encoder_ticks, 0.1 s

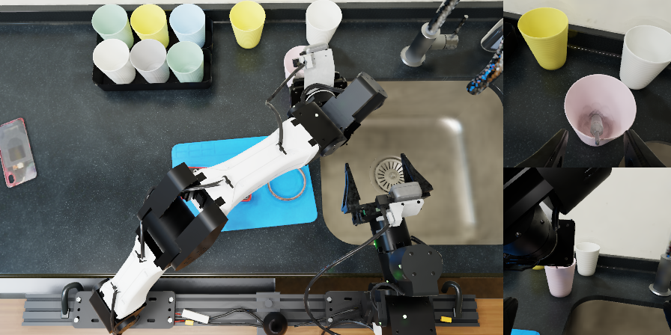R joints 2 1 0 2 -8 -3, 242 -215 194, 98 18 1, 18 -98 6, 96. L joints -52 132 110 -30 -49 -44, 443 -116 147, 84 13 -53, 16 -99 0, 40. Camera 55 -14 887, 26 1 -96, 0 -100 -1
2073,2065,2053,2075,1954,2016,96,1455,3545,3303,1702,1496,1553,40

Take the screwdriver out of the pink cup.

2073,2065,2053,2075,1954,2016,96,1458,3532,3223,1797,1522,1609,34
